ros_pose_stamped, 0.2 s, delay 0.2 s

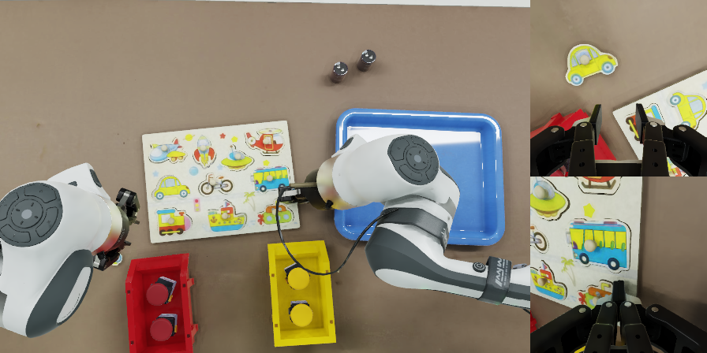R 498 -65 19, -6 42 -90, 9 -90 -43, 2. L 431 237 72, -4 0 -100, 94 -35 -4, 39. Camera 423 -11 867, 14 0 -99, 0 -100 1
right_pose: {position: {x: 0.4977, y: -0.0647, z: 0.0193}, orientation: {x: -0.974, y: -0.053, z: 0.019, w: 0.218}}
right_gripper: {position: 0.0017}
left_pose: {position: {x: 0.4313, y: 0.2368, z: 0.0719}, orientation: {x: -0.821, y: -0.571, z: 0.018, w: 0.011}}
left_gripper: {position: 0.0386}

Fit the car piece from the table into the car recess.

right_pose: {position: {x: 0.4985, y: -0.0647, z: 0.0054}, orientation: {x: -0.975, y: -0.054, z: 0.012, w: 0.216}}
right_gripper: {position: 0.0012}
left_pose: {position: {x: 0.4064, y: 0.2917, z: 0.0629}, orientation: {x: -0.705, y: -0.709, z: 0.001, w: -0.001}}
